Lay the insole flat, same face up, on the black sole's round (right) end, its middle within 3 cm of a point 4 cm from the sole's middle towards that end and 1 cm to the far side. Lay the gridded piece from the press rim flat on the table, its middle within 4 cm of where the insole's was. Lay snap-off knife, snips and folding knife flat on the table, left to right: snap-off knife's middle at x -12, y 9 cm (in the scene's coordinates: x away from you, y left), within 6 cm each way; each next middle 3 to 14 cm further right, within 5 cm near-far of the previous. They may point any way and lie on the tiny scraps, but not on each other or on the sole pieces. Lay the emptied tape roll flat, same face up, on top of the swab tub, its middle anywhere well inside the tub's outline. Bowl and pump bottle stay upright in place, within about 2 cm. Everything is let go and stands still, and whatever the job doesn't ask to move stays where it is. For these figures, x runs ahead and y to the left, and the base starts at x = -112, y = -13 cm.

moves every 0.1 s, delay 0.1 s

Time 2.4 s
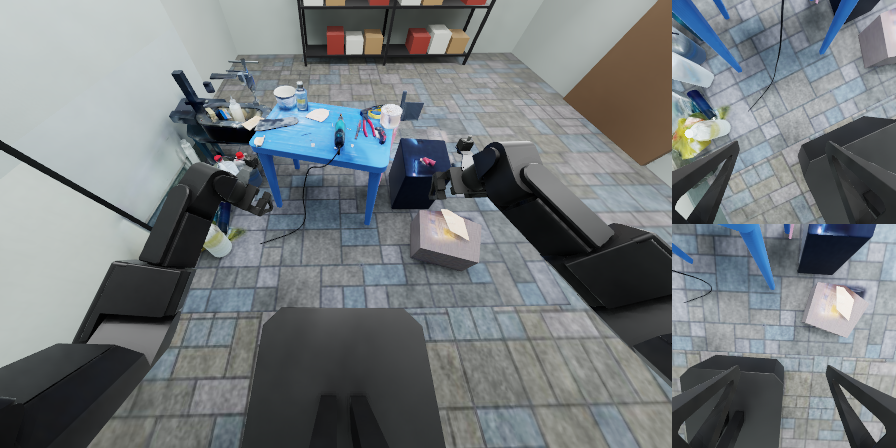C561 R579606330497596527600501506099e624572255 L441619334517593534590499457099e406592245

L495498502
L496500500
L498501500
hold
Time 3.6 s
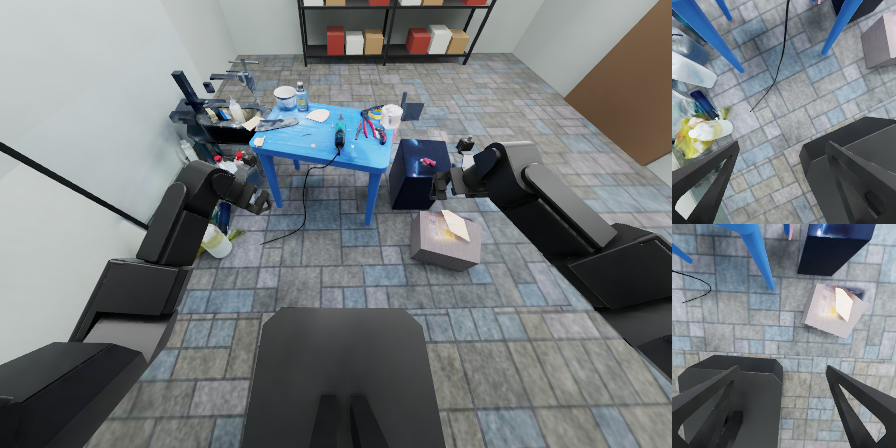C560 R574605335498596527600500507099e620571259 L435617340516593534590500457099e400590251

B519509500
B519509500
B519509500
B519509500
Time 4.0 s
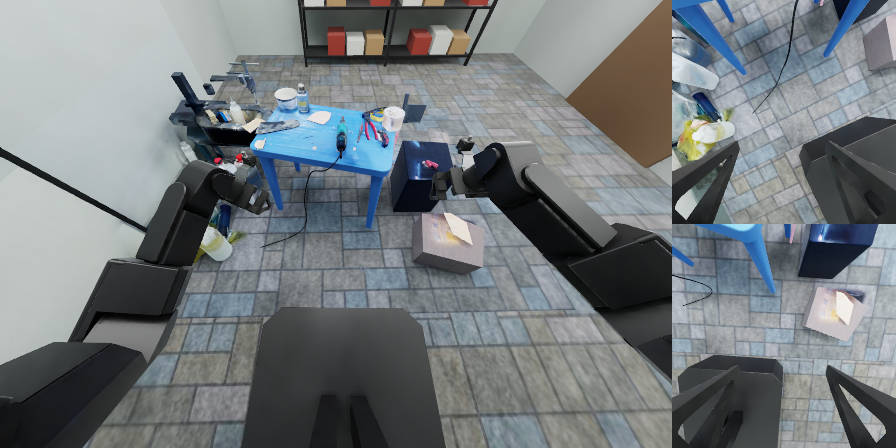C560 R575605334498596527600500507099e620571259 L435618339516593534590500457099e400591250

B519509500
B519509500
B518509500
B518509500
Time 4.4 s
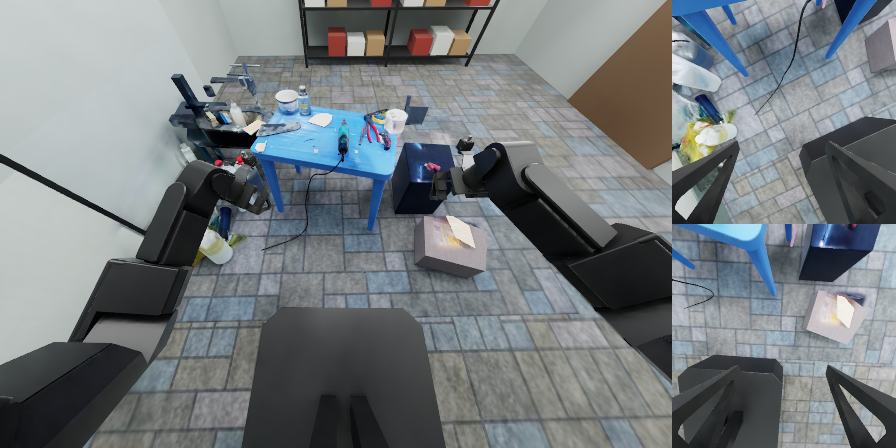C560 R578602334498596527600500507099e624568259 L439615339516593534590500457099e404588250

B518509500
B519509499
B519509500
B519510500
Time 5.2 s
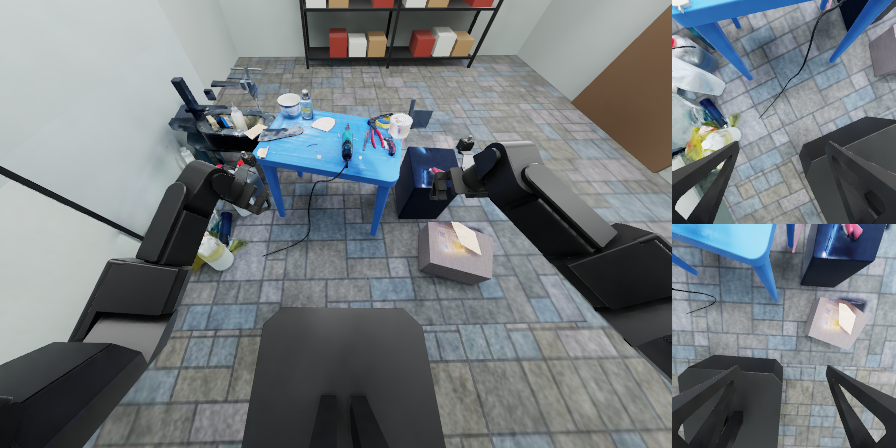C561 R578605332498596527600500507099e624571257 L439617337516593534590500457099e404591248

B519509500
B519509500
B518509499
B518509499
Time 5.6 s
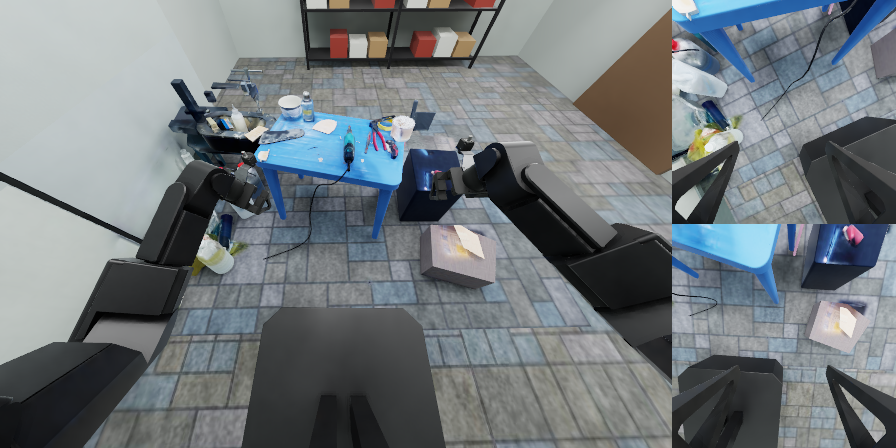C560 R577608333498596527600500507099e622574258 L438620339516593534590500457099e402593250

B518509500
B519509500
B519509500
B519509500
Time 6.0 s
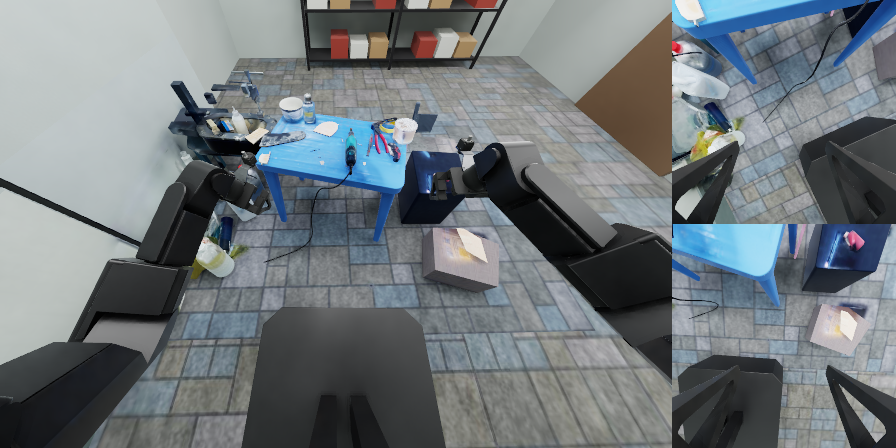C560 R575603332498596527600500507099e620569257 L435615337516593534590500457099e400588248

B519509500
B519509500
B519510500
B519510500
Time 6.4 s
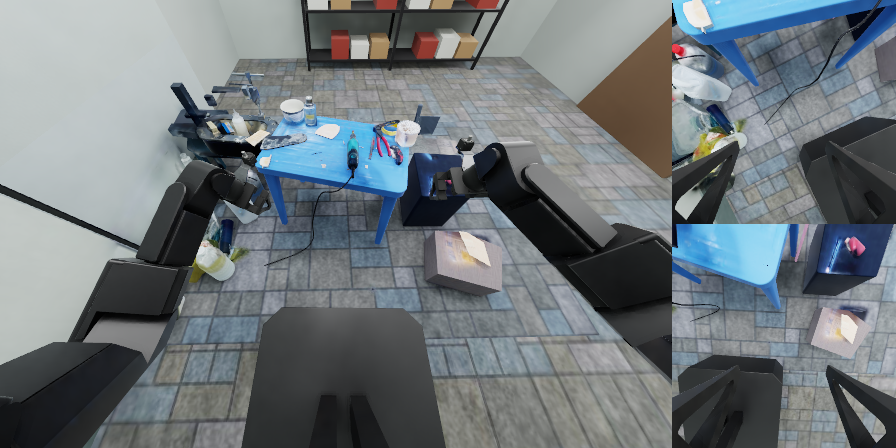C560 R577606337498596527600500508099e623571263 L438618341516593534591500458099e404591252

B519510500
B519509500
B518509500
B518509499
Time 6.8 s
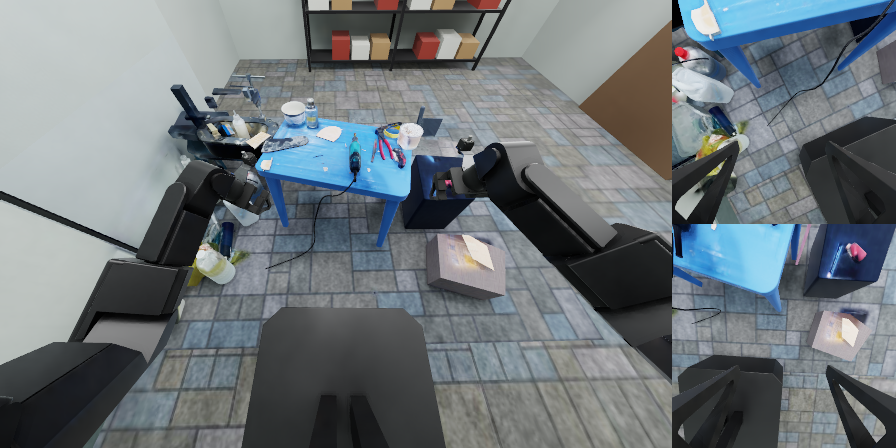C560 R578605331498596527600500506099e623571256 L439618337517593534590500457099e403591248

B518509499
B519509500
B519509500
B519509500
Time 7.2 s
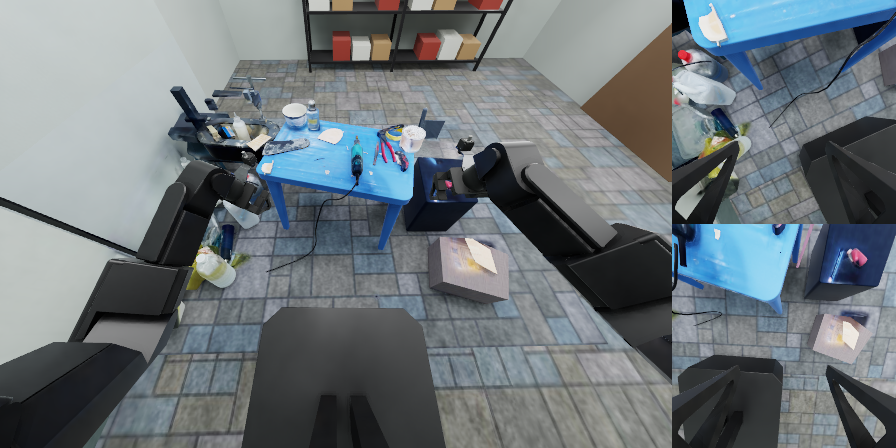C560 R577603332498596527600500507099e623569257 L438616338516593534590500457099e403589249

B519509500
B519509500
B519509500
B519509500
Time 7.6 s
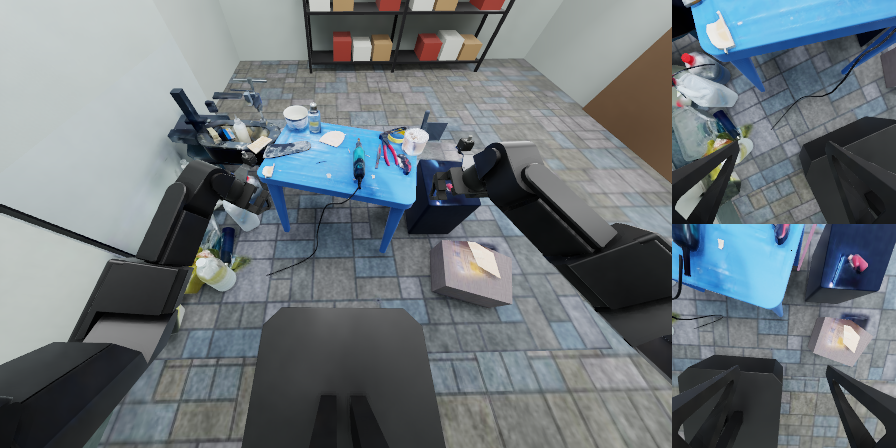C560 R577605333498596527600500507099e622570257 L438617338516593534590500457099e403590249

B518509500
B518510499
B518510500
B519510500
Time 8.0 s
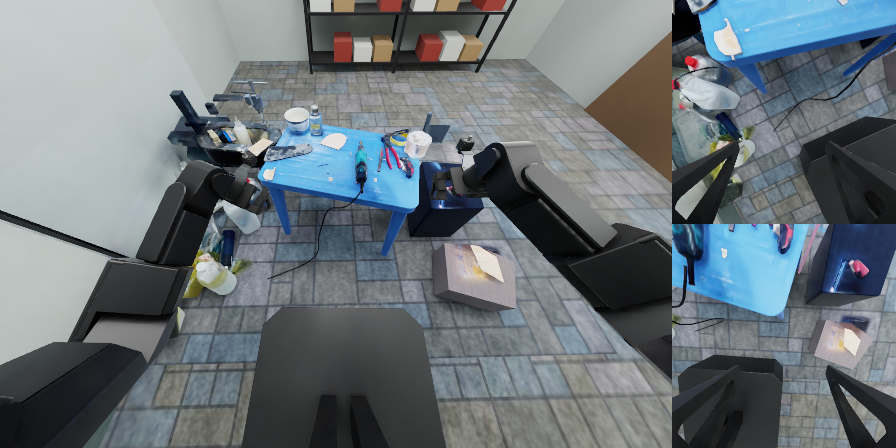C560 R577606333498596527600500508099e623571258 L438618337516593534591500458099e403591247

B519509500
B519509500
B519509500
B519509499
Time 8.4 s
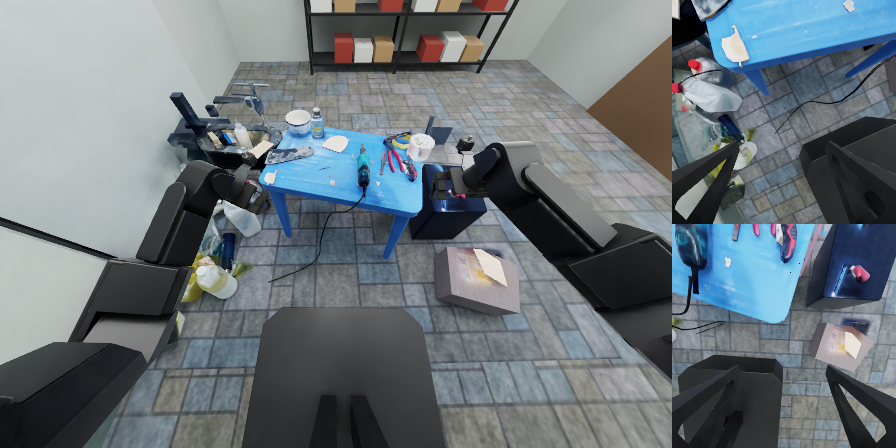C560 R579605327498596527600500507099e624571251 L439618332516593534590500457099e404591243

B519509500
B519509500
B519509499
B519509499
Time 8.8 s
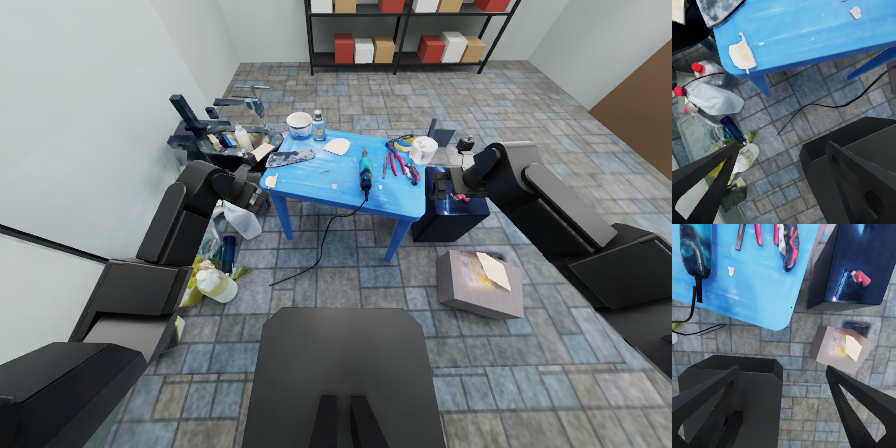C560 R575602335498596527600500507099e621568260 L436615340516593534590500457099e401588251

B518509500
B518509500
B518509500
B519509500
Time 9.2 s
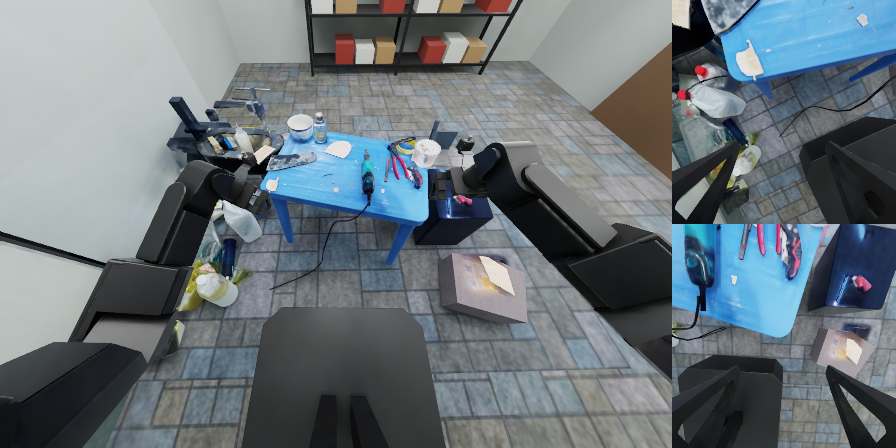C559 R580606336498596527600500506099e624572260 L441618342517593534590500456099e404591254

B519509500
B519510499
B519510500
B519510500
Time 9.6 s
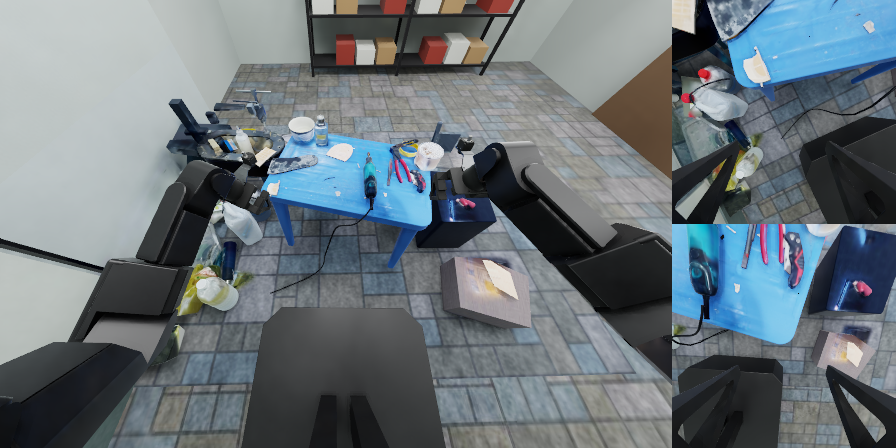C560 R576604335498596527600500507099e621570259 L436616339516593534590500457099e401589251

B519509500
B519509500
B519509500
B519509499
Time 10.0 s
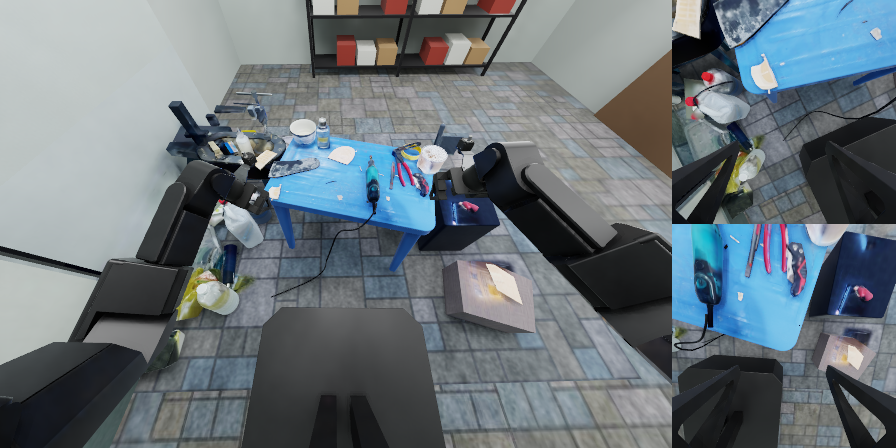C559 R577603336498596527600500508099e622569261 L437616340516593534591500458099e403589250

B518509499
B518509500
B518509500
B519509500
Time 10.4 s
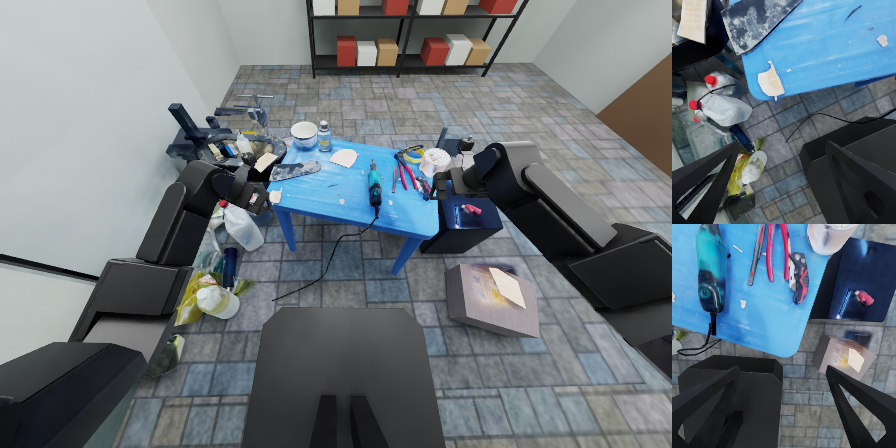C560 R578606329498596527600500507099e623572254 L439618334516593534590500457099e403591245

B519509500
B519509500
B519509499
B519510500
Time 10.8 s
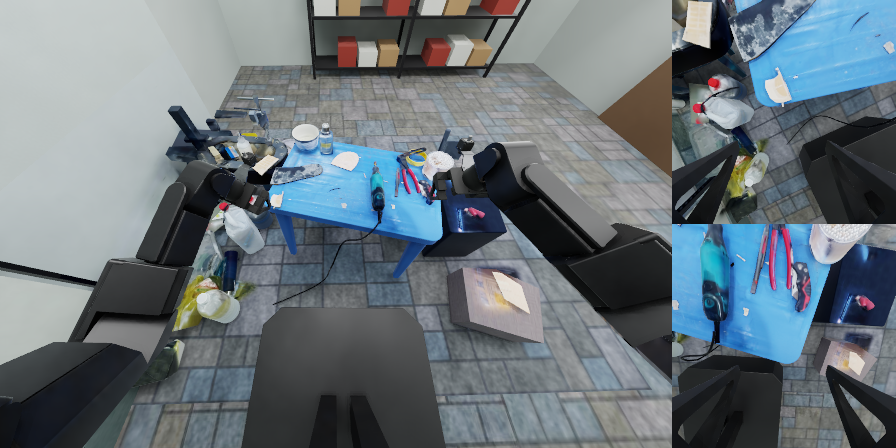C560 R578604336498596527600500507099e623570261 L439617341516593534590500457099e403590252

B519510500
B519510500
B519509500
B519509499
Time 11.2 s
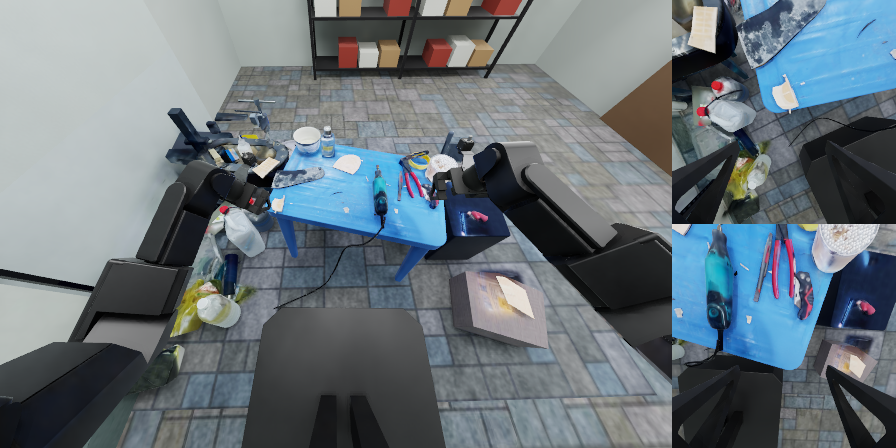C560 R574605331498596527600500507099e620571256 L435617336516593534590500457099e400590247

B518509499
B518509500
B518509500
B519509500
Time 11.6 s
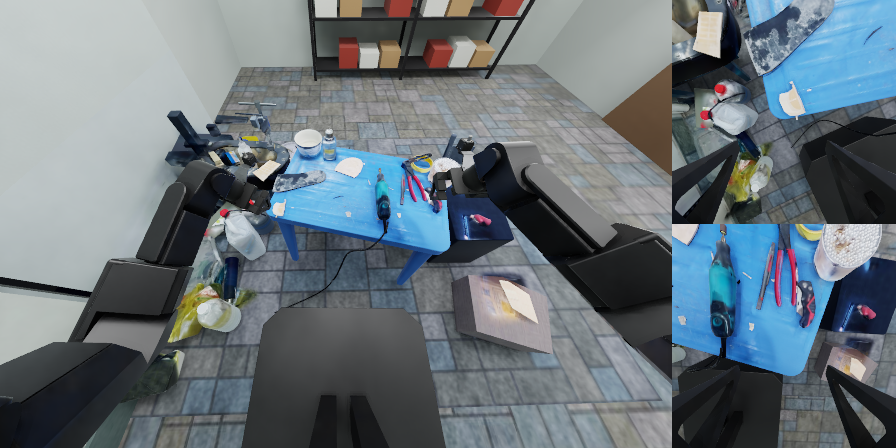C560 R577606333498596527600500508099e623572258 L438618337516593534591500458099e403591248

B519509500
B519509500
B519509499
B519509500
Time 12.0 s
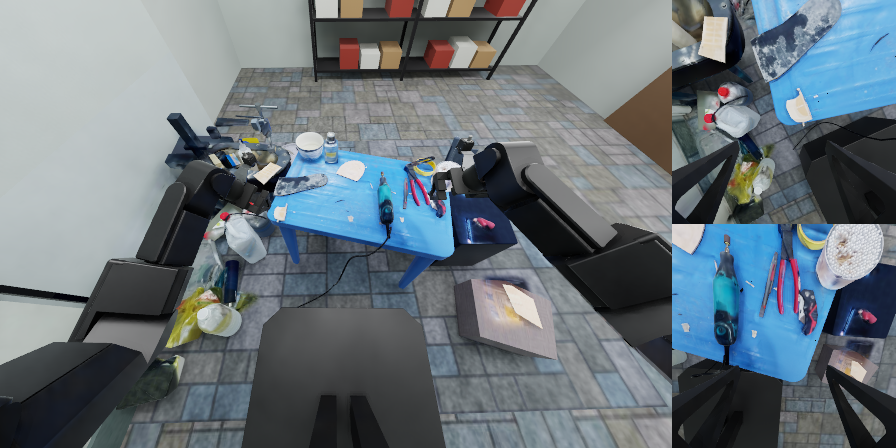C560 R578606331498596527600500507099e623572255 L438618336516593534590500457099e403591248

B519509500
B519509500
B519510499
B519510499
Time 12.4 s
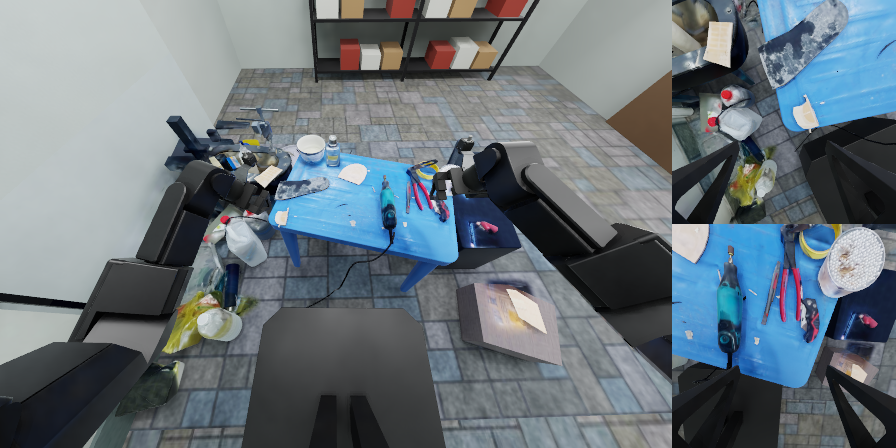C560 R578604333498596527600500507099e623570258 L439617339516593534590500457099e403590250

B518510500
B518509500
B518509500
B519509500
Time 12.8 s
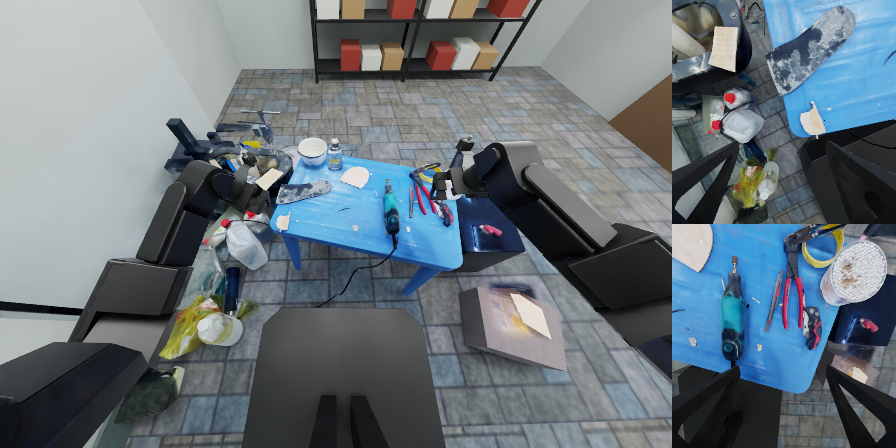C561 R579607331497596527600500508099e626572256 L440619334516593534591500458099e406592244

B519509500
B519509499
B519509499
B519509500
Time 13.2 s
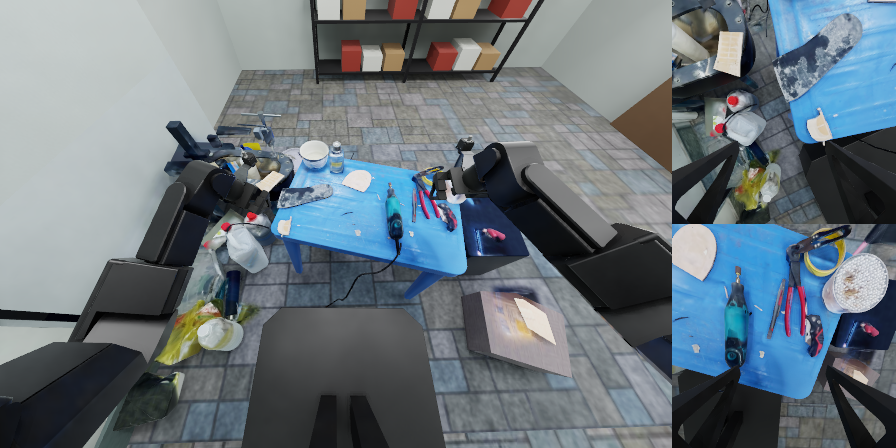C560 R575605336498596527600500508099e621571261 L436617340516593534591500458099e401590251

B519509500
B519509500
B519509500
B519509499
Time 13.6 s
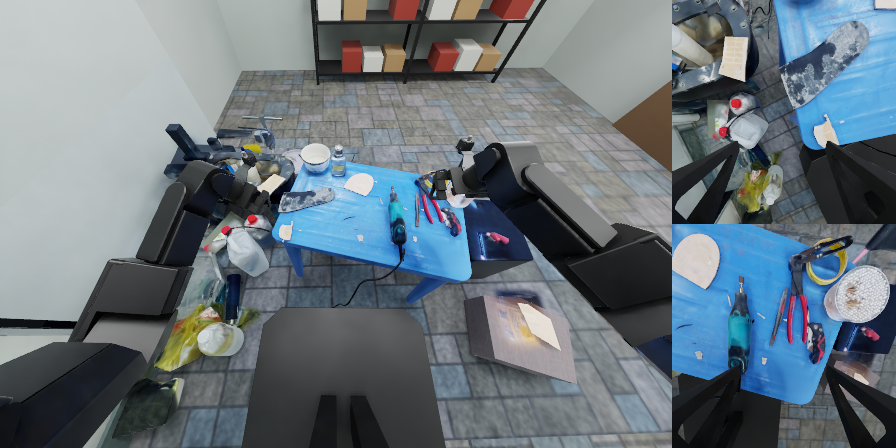C561 R576608331498596527600500508099e622574256 L437621335516593534591500458099e402594245

B518509499
B518510500
B518510500
B519510500
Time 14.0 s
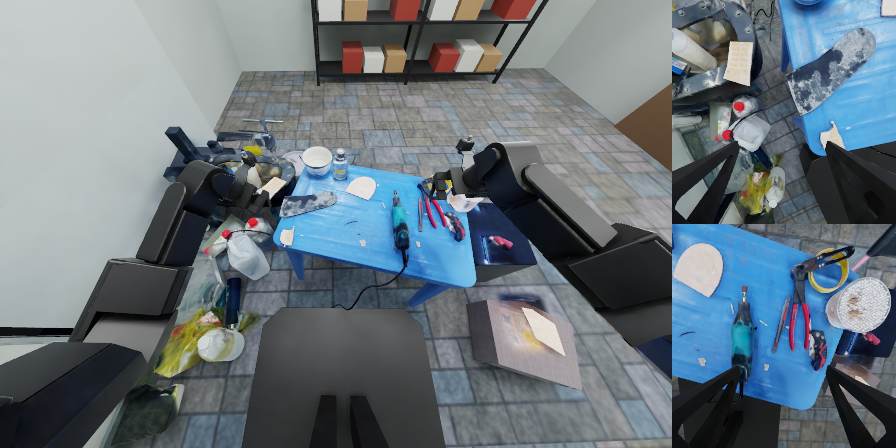C562 R579608327498596527600500507099e624574252 L440620333516593534590500457099e404593244

B519509500
B519509500
B519509499
B519509499
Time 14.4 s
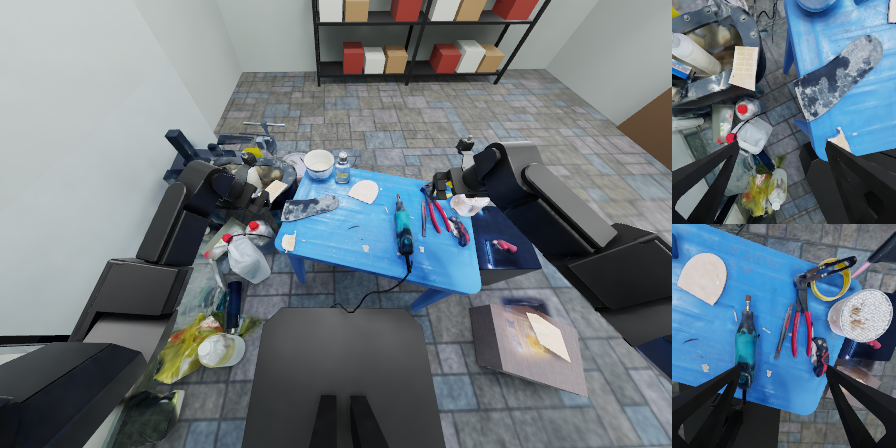C560 R577604333498596527600500507099e623570258 L438616338516593534590500457099e403589249

B519509500
B519509500
B519509500
B518509500
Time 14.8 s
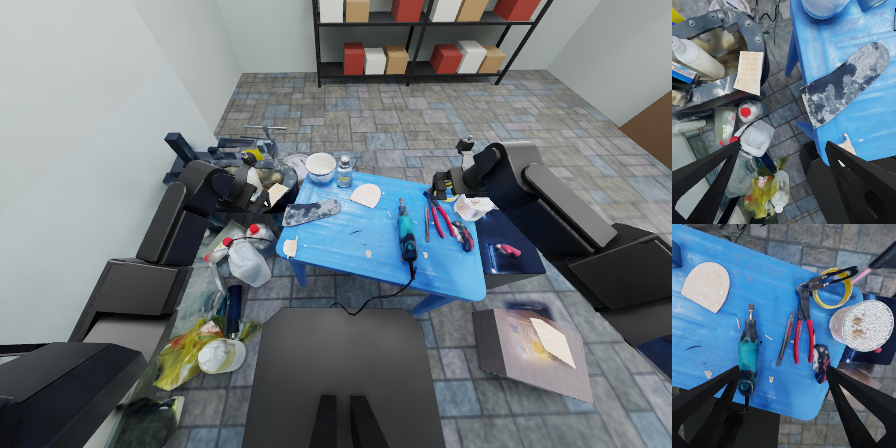C561 R578604332498596527600500508099e623570257 L438616336516593534591500458099e404589247

B518509500
B518509499
B519509499
B519509500
